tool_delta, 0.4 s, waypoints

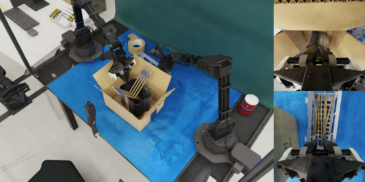R 120 1026 916, -35 91 23, 67 7 74, 15. L -57 931 793, 21 94 -25, 65 5 75, 0. Camera 1074, 0 79 61, 100 0 0

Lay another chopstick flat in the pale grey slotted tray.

R541491384508495533501 L503501504500503500500
